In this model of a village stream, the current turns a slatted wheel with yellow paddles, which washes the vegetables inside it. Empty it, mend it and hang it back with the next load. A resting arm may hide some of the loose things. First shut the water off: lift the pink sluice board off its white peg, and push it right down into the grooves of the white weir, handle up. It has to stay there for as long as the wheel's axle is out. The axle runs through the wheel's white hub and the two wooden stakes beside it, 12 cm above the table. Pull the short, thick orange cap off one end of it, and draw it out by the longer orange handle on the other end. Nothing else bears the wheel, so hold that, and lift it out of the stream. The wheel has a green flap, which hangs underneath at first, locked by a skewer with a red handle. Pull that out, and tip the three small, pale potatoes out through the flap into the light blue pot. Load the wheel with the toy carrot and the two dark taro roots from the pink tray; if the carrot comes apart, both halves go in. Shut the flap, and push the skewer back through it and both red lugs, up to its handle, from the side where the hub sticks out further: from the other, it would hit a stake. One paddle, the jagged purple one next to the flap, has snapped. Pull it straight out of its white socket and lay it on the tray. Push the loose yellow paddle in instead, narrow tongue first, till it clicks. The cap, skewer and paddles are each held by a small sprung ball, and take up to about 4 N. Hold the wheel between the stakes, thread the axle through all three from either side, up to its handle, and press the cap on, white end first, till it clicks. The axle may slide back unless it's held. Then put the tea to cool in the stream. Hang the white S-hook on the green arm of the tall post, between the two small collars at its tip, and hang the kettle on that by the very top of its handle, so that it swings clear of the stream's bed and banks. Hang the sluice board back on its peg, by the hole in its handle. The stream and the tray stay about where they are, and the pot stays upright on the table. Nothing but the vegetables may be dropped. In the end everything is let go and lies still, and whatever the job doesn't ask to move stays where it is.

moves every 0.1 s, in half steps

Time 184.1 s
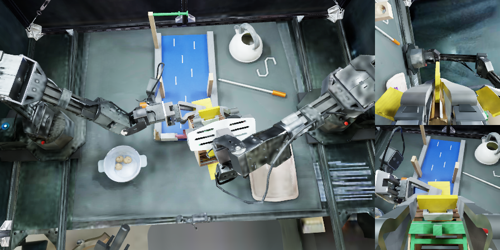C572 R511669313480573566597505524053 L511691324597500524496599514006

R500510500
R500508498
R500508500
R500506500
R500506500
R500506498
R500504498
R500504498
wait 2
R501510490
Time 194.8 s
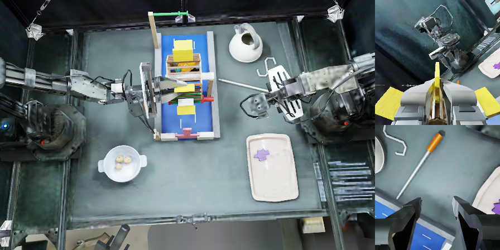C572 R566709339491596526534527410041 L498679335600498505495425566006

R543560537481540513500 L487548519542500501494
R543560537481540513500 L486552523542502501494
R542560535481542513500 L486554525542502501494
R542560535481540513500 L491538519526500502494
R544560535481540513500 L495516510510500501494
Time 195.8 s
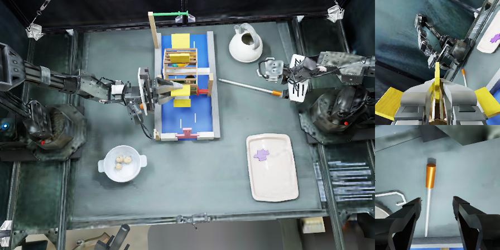C572 R578726352479597512483508402041 L496689339600498502498409541006

R520528503492512501500
R520528507492514501500
R520526505490514501500
R518526503492512501500
R518526503492514501500
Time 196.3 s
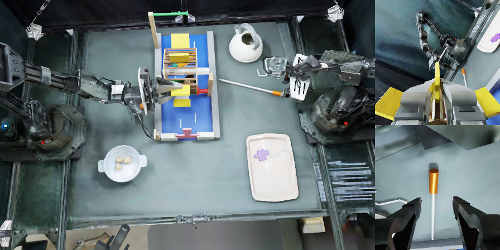C572 R580729354476597510476504403041 L496689339600499502498409542006

R518526501490512499500
R516524499492510499500
R514520497492508497500
R511516493494504498500
R511514493494502496500
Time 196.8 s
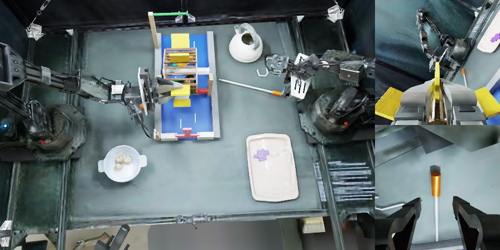C572 R581730355475596510471502404041 L496689339600498503498409542006

R511514493494502496500
R511514493494502496500
R508512495
R506508496
R502504498
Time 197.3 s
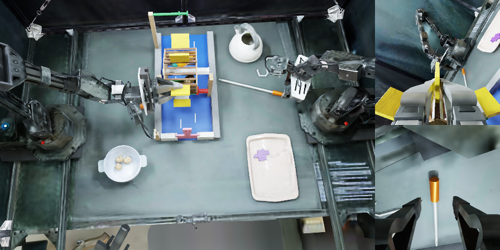C572 R583732354476597507471500404041 L496689339600498503498409541006

hold
hold
hold
R496512502 L500508498500498500494
R494526504 L500518498500496502494
R492534503 L500526494500496502494
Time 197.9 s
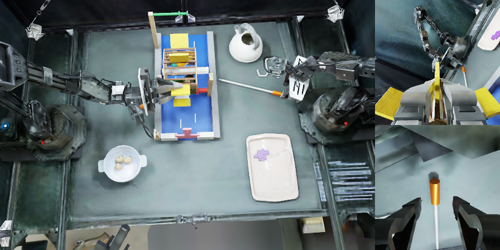C572 R582735355477597507470500405041 L496691339600499505497409541006

R490534503 L499528492
R490534503502496500500 L498528494
R490534501 L498532496
R492522499 L500532498500500502494
R494510498 L500532496
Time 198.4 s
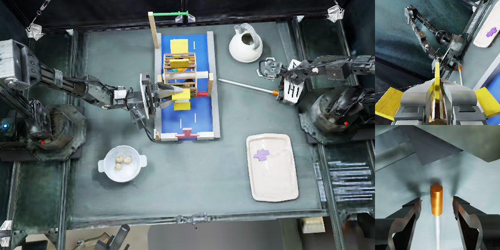C572 R580741356477597508470501404041 L496697339600500506497409541006

R498502498 L500532496
L498532496
L498520494
L498508496
R498500498500498500466 L498502496
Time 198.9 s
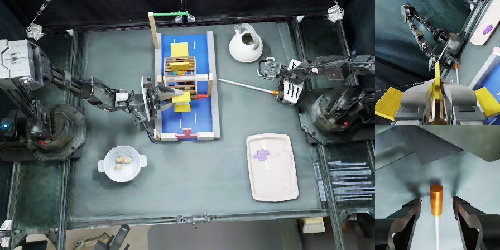C572 R580742356477597508471501404034 L496702339600500506497409541006

R498500498500498500466 L498502496
R500500498500500500480 L498502496
R500500500500500500492 L498502494
R500500500500500500492 L498502496
R500500500500500500492 L500500496
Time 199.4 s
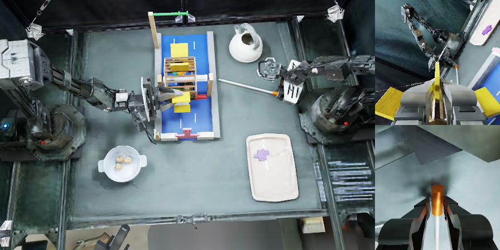C572 R580742356477597508472501404016 L496702339600500506498409541006

R500470500
R500440500504500500490
R496442504
R491448507520494501490
R491452511532490500490
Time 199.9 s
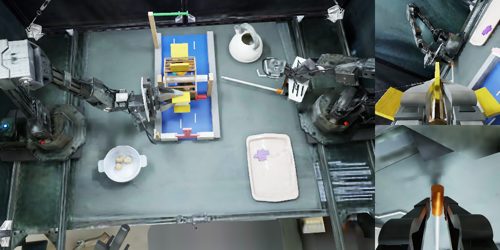C572 R582734355478597513472507404016 L496702339600500505498409541006

R489452511540484499490
R489456511542484499490
R491460513544484499490
R491460511544484497490
R495464512544484497490
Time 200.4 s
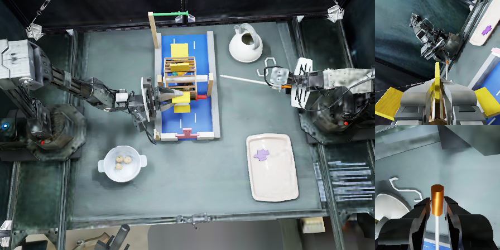C572 R581727356478590537481533408016 L496702339600500505498409541006

R497466512544486497490
R499466512544488497490
R499466512544488495490
R499466510544486495490
R499466512544488495490
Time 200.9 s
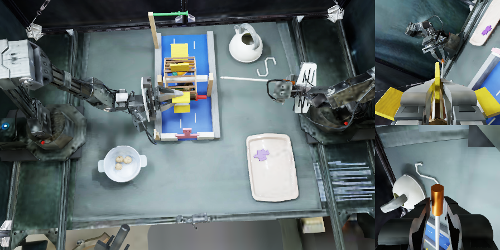C572 R581720358475575561492561421016 L496702339600500505498409541006

R499466510542488495490
R499470510538490497490
R499476508530494500490
R491482507522496502490
R485486507516498501490
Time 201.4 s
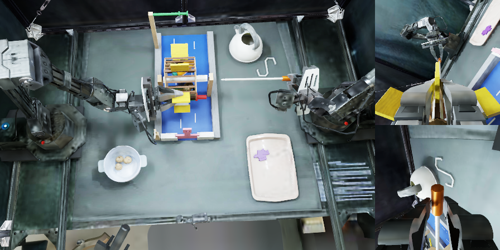C572 R581715359472559576501579439016 L496702339600500505498409541006

R483488507512500501490
R482488505510500503490
R486490503506502504490
R488490501
R490490501
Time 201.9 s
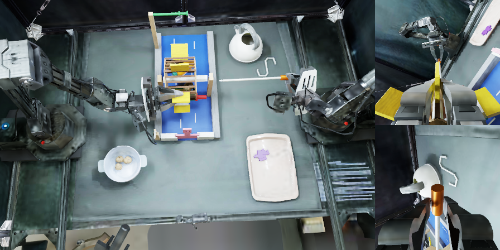C572 R580715360471556578503582443016 L496702339600500505498409541006

R490490501
R490490501500502506490
R494492500
R496494500
R498496500
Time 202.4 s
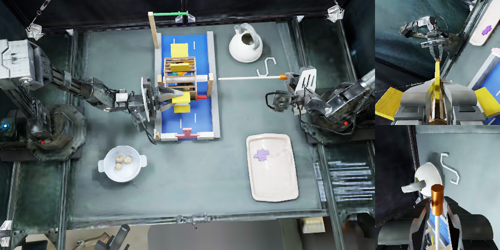C572 R579714360471555578501582443016 L496702339600500505498409541006

hold
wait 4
R496500502 L498500498
R492498501 L500500498
R492500501
R490500501502498496490
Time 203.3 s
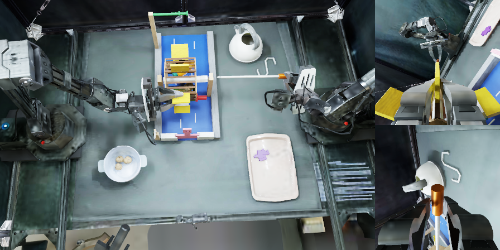C572 R578713360471555578499582442016 L496702338600500505498409541006

R488502499
R484502499
R488502499
R488500499
R486502499
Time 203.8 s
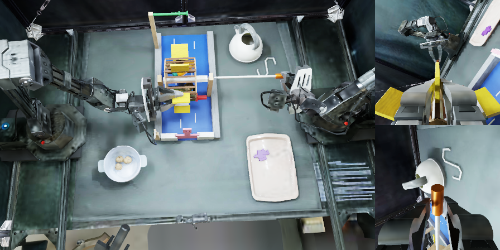C572 R575713360471555579501582443016 L496702338600500505498409541006

R488502499
R488502499
R484502497
R488502497
R494502498
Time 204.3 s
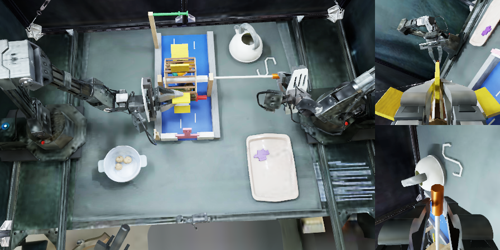C572 R573713360471555579501582443016 L496702338600500505498409541006

hold
hold
hold
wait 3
R492500499500500500508
R484500501
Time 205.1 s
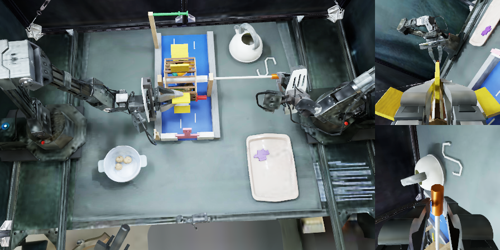C572 R572713360471555578501582443016 L496702338600500505498409541006

R478500500
R476500500
R466498500
R460498499
R446498500
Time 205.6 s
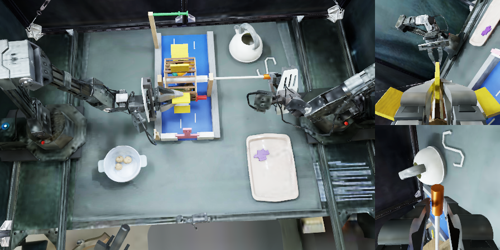C572 R564713360471555578502582443016 L496702338600500505498409541006

R434498497
R428500497
R426498499
R428496499
R428496497
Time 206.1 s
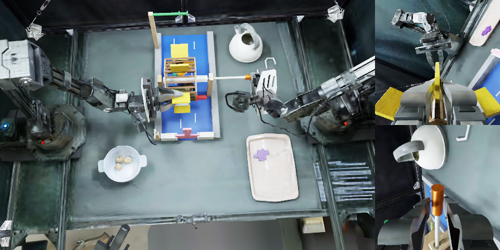C572 R549714360472555579502582443016 L496702338600500505498409541006

R430496497
R436496495
R450496496
R458496495
R464496495
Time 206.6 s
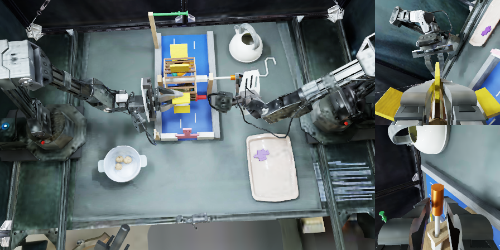C572 R538714360472555579502583444016 L496702338600500505498409540006

R474496494
R478496494
R480496495
R482496497
R482496495
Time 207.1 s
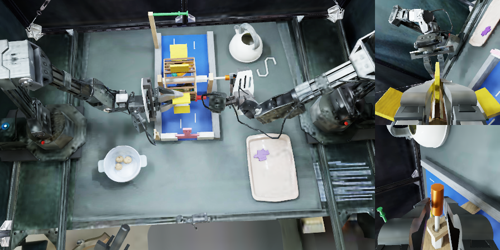C572 R534714360472554579502583444016 L496702338600500505498409541006

R480498497
R480496495
R486496495
R494498496
R492496495
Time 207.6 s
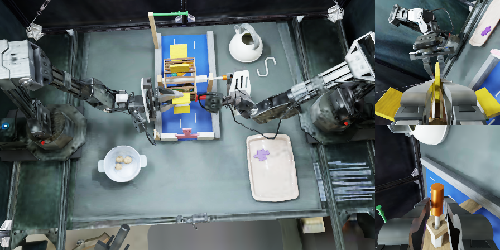C572 R531714360473554579502583444016 L496702338600500505498409541006

R494496494
R494496494
R494496494
R494496496
R494496496
R494496496
R494496496
R494496496
R496496496
R498496496
R498496498
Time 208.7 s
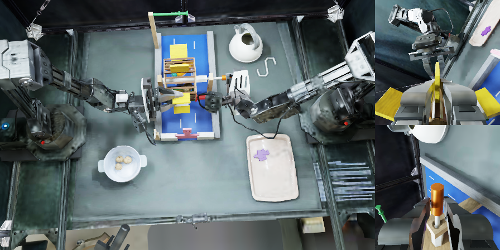C572 R531714360472555579502582443016 L496702338600500505498409541006

R498496498
R498496496
R500498498
R498496498
R498496498
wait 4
L500498502500502500494
R494498500 L498500502500504500494
R486498499
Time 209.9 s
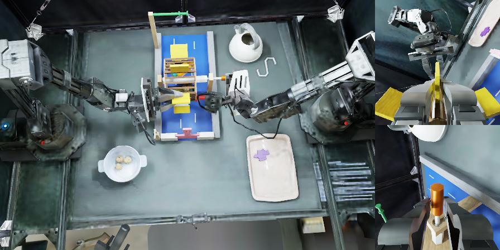C572 R530713359471555578501582443016 L495702338600500504498409540006

R482500501
R478502500
R476502500
R478502502
R484502503
